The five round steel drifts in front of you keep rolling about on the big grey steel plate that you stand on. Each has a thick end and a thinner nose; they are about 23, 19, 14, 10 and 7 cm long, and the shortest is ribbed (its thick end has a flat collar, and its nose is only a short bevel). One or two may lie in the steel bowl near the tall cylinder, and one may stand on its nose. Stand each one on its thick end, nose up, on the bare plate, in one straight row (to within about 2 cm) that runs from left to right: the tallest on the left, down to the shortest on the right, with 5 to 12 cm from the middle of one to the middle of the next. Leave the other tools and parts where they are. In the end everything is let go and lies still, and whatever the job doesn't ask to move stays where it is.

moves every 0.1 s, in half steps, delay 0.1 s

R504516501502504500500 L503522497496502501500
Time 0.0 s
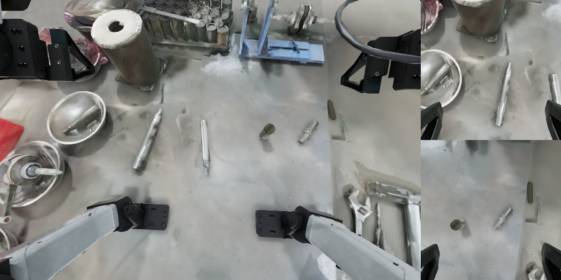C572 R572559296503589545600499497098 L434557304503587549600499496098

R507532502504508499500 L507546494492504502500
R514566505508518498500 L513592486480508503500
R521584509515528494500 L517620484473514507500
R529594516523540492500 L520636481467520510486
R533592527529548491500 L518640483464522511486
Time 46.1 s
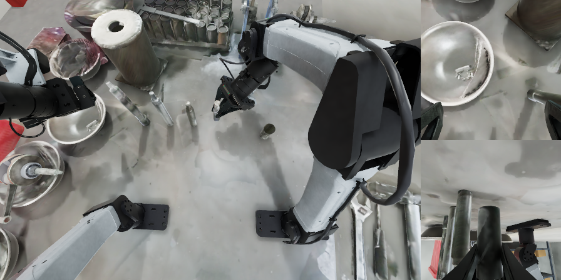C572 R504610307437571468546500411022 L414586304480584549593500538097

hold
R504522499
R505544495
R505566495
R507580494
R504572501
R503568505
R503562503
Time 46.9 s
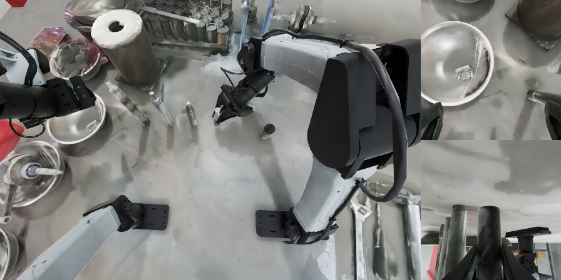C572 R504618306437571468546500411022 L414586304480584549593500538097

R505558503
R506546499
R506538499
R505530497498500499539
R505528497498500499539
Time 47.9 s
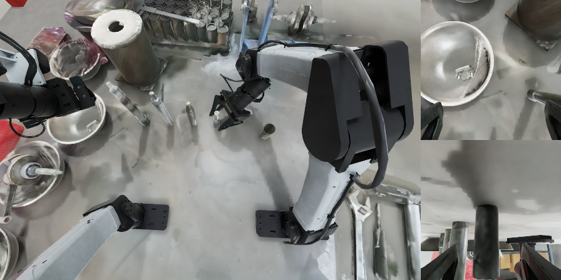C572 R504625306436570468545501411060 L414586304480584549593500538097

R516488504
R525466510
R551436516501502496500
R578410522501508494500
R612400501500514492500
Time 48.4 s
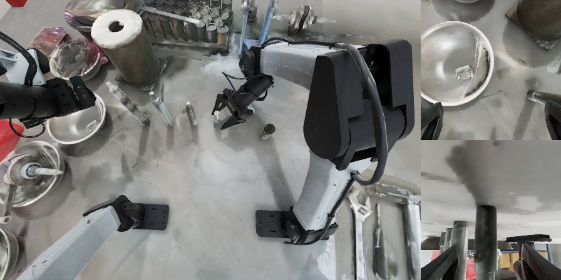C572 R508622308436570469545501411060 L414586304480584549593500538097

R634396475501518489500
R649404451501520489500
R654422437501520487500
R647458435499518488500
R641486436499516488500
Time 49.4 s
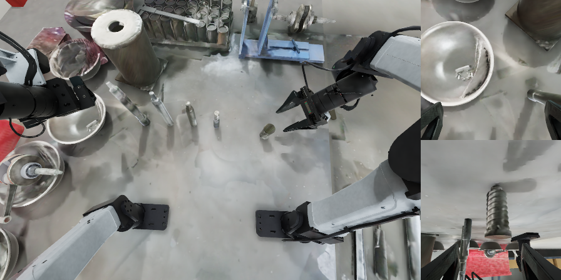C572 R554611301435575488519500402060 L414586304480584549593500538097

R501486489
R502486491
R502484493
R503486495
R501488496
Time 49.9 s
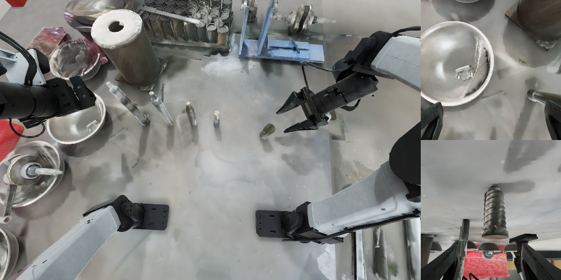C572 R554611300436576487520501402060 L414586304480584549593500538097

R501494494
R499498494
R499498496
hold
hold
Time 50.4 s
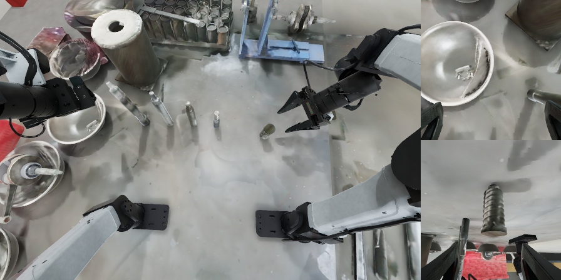C572 R554610299437577488521501402060 L414586304480584549593500538097

hold
hold
hold
R491516498
R484532496
R472558495500500498500
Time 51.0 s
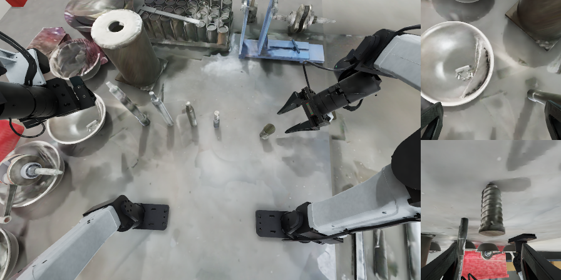C572 R554610298437577486521500402060 L414586304480584549593500538097

R461574501503500495500
R457576509505500495500
R458572514507502494500
R470556522509504496500
R477544522510506498500
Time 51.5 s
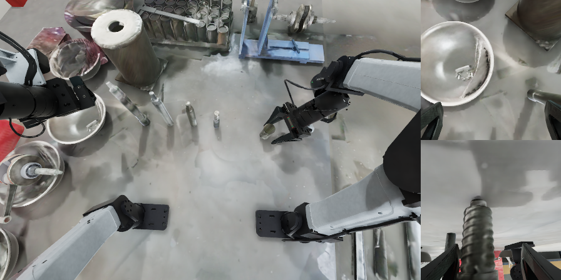C572 R546622294439577482524497403060 L414586304480584549593500538097

R487530522508506500482
R490520519506506501482
R492512516504504501490
R491510513
R490508511
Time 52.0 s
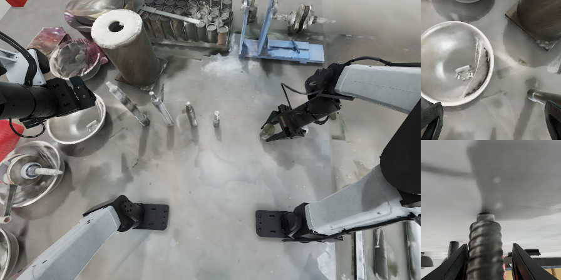C572 R545626295440579486522499402042 L414586304480584549593500538097

R490508509
R491508506501502504460
R495506503499502502460
R499506502499500502468
R499506502499500502468
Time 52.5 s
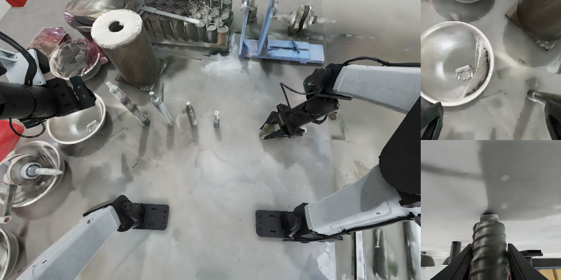C572 R544626296440579487521500402033 L414586304480584549593500538097

R499506502500500502468
R499490502
R500474502
R499462502509494485490
R497448503515490469490
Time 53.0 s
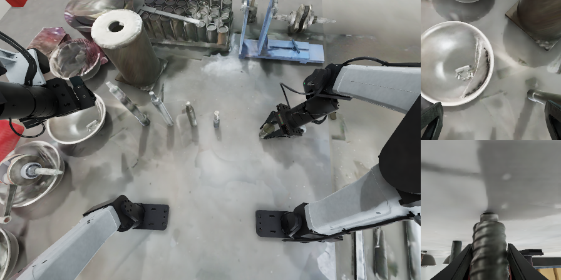C572 R544626297439578487521500402033 L414586304480584549593500538097

R493448506528484448490
R494450510540482435490
R499462511544482427490
R505476513543486424490
R511482520546488419490
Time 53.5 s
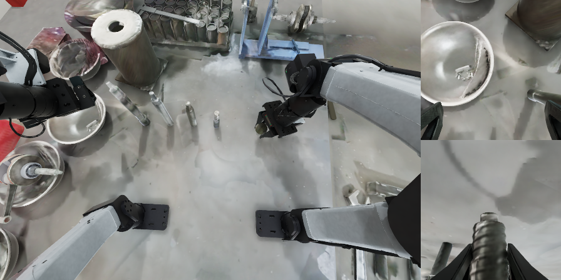C572 R539621295468595494538507408033 L414586304480584549593500538097

R515478529550488418490
R519472536556488418490
R521464542560490419490
R524458546562490419490
R525452550564488418490
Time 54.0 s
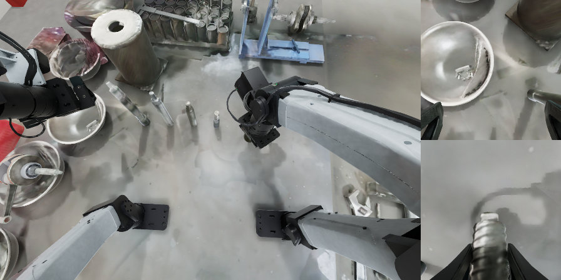C572 R534623293512598513556503418033 L414586304480584549593500538097

R525448552565488420490
R528450549563490423490
R529452544556494435490
R529446542549496447490
R527444541540500463490
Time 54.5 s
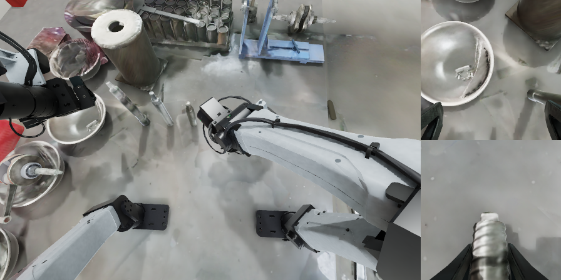C572 R533623295542583536568498426033 L414586304480584549593500538097

R526446539535502473490
R523450534530502480490
R520452530527502483490
R517454529525502484490
R517456527523502484490
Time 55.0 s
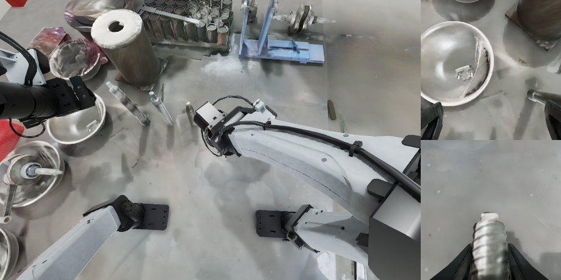C572 R534621297549576543568498426033 L414586304480584549593500538097

R516458525521500485490
R514462523519500487490
R511466520516500490490
R506470517513500493490
R503476514509500496490
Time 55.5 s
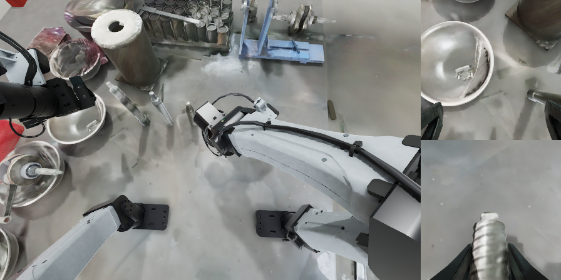C572 R536619299553571547567499426033 L414586304480584549593500538097

R502482508505500497490
R504492501
R503498497
R501502498
hold
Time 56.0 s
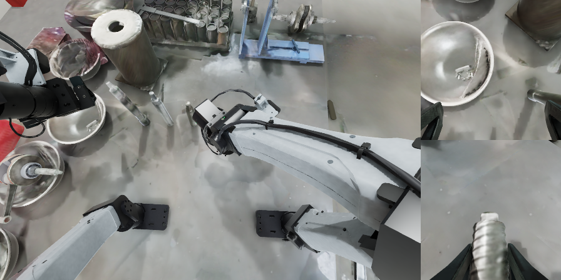C572 R536616300555567550567500426033 L414586304480584549593500538097

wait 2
R501524496
R500544492
R501568489
R503588487
R502586491
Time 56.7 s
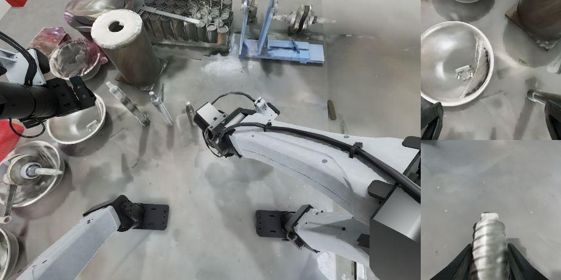C572 R537620300554567550567501426033 L414586304480584549593500538097

R499574494
R496558499
R496550499
R499542494
R502534491
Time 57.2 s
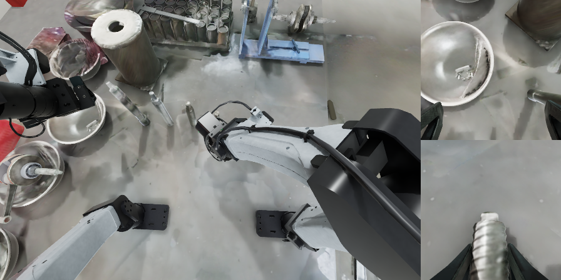C572 R536629300554567550567501426033 L414586304480584549593500538097

R504526491498500500528
R503526489498500499528
R505524488496500499525
R502530483492500502500
R502532483490500502500
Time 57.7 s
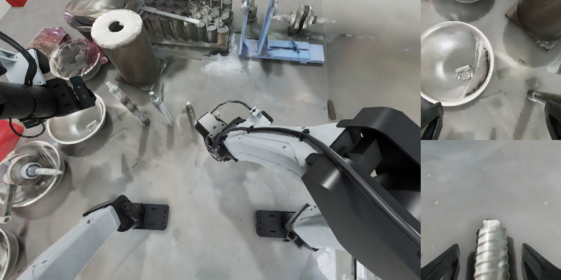C572 R536629301555565553567503426060 L414586304480584549593500538097

R502528483490500500500
R499522488492500502500
R493498489493500504500
R491476490495500503500
R489454490485500516500
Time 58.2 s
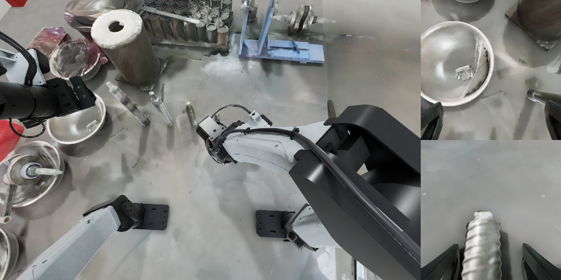C572 R537632299555566551567501426060 L414586304480584549593500538097

R486434493476500529500
R490432500462500546500
R499444502448498556500
R503466495436494559500
R495476487431488564500
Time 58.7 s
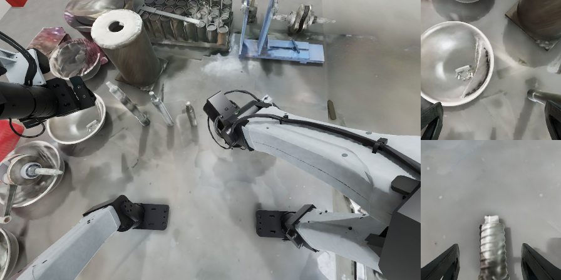C572 R536622300539584538564505423060 L414586304480584549593500538097

R484476483432484566500
R479472481436484567500
R478478477446484557500
R479482472456486546500
R481486472470488530500
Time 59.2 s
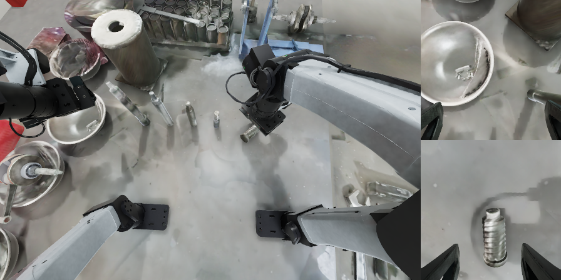C572 R537618302505600506564501423060 L414586304480584549593500538097

R483486480482490521500
R488486486491492513500
R494488493494494508500
R496488499498496507500
R496488501499496504500
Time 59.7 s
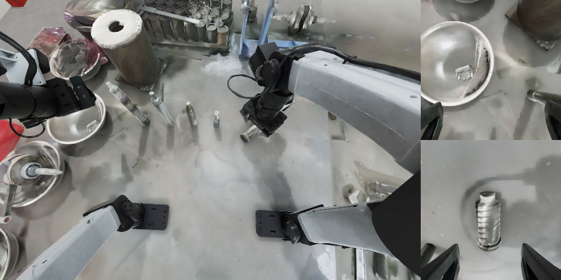C572 R535618299496600496566500425060 L414586304480584549593500538097

R499490502
R498494500
R500496500
hold
hold
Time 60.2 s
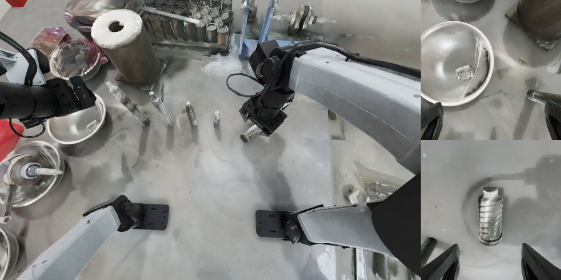C572 R534617299494600495568501427060 L414586304480584549593500538097

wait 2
R503512503495502505500
R503528503490502511500
R502550501476500527500
R498566499464496540500
R491568498469496541500
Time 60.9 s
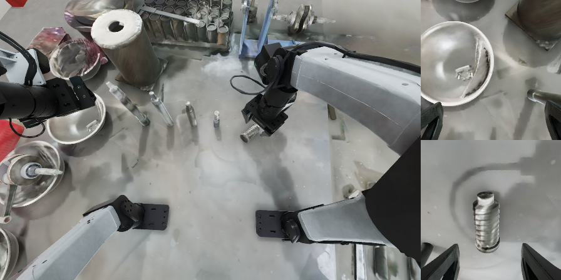C572 R536621299488599488567499426060 L414586304480584549593500538097

R484564494476494535500
R479544491487494524500
R481534497496494516500
R485522499500496508482
R491516496501498506482
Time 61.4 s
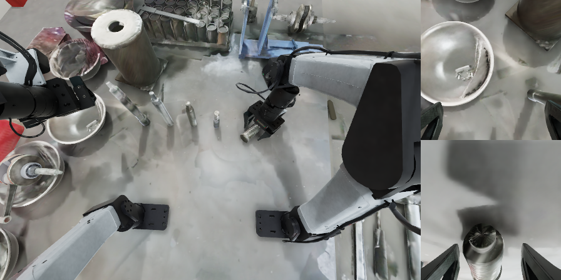C572 R536631299474593475567499426056 L414586304480584549593500538097

R492514492499498504490
R495512489
R495512489
R495512489
R495510489496500501460
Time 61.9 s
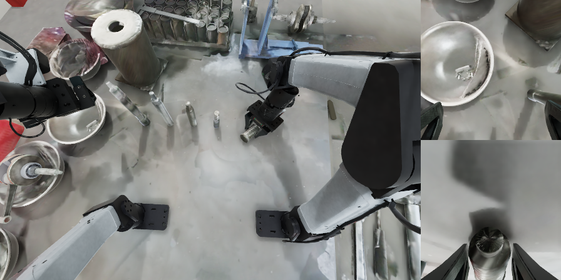C572 R535632300472593476568501427042 L414586304480584549593500538097

R498508492496500501460
R499506494498500499468
R499506494498500499468
R499506494498500499468
R499490494
R499476494
R497458497512496491490
R496440501527490483490
R492432508549484472490
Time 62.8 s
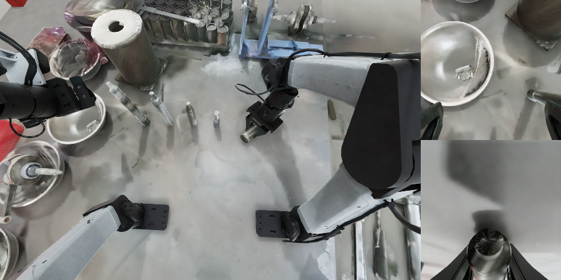C572 R535632299472593476568502427032 L414586304480584549593500538097

R490428525566482465490
R488432542579482460490
R491440554585484459490
R493444562588486458490
R494440569593486459490
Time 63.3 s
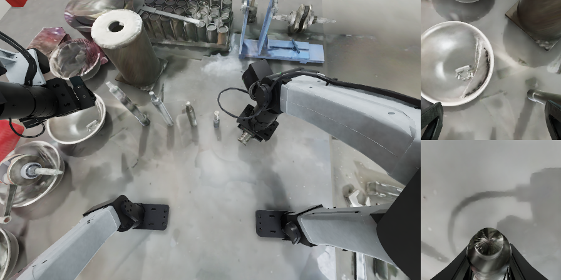C572 R531626296496600505582507443032 L414586304480584549593500538097

R494430578597488460490
R493422582602488463490
R490412587606488464490
R489404587607486465490
R489394587607486467490
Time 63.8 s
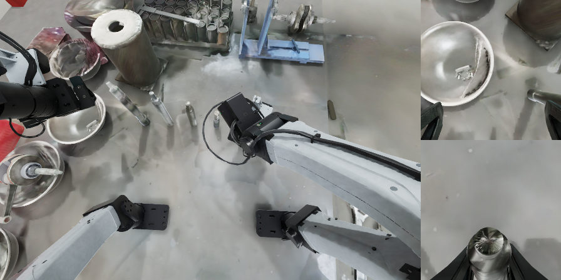C572 R530625297515588545593503462033 L414586304480584549593500538097

R488388585606488472490
R489384579601492475490
R485380572596494480490
R483380566584498490490
R484386560574504498490
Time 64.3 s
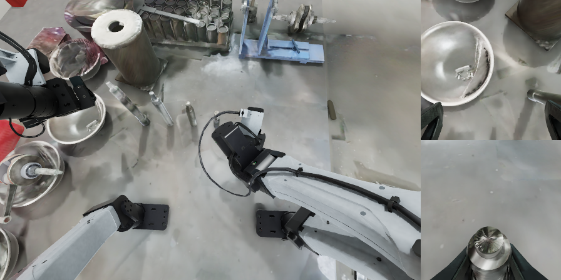C572 R529623302519562576598494480033 L414586304480584549593500538097

R486392553559508506490
R488402544550512510490
R491410537543512514490
R493420531537514516490
R497426528534514514490
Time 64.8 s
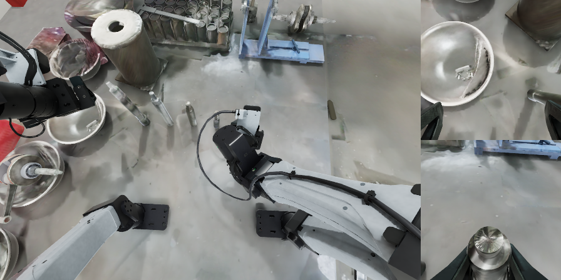C572 R528618306518546587598491484033 L414586304480584549593500538097

R496428526532514515490
R496432524531512515490
R495442522526510514490
R494450518520506514490
R493460514515504511490
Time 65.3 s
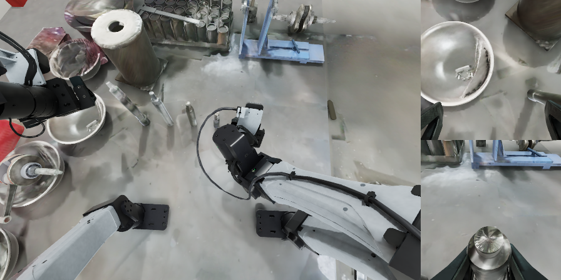C572 R528613308521539590598495479033 L414586304480584549593500538097

R492474510510502508490
R493490506
R496502501
R498508499
R498510499
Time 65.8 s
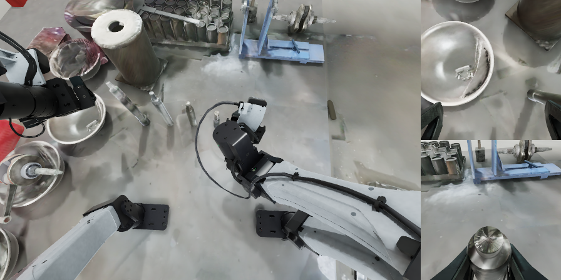C572 R527608310522533592597501477033 L414586304480584549593500538097

R498508499
R498508499
R500508498
R500508500
R500508498
R500508498
R500508500
R501524496
R501540494
R502558491
R505570488
R505560488
R502544493506500507490
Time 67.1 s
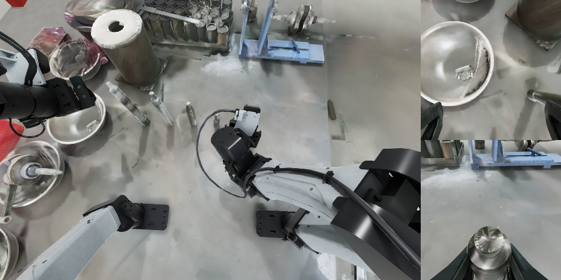C572 R528619309523537590597495478033 L414586304480584549593500538097

R498520499509500510490
R498512500509500512490
R501514498508500508490
R505520495506500507490
R508518492
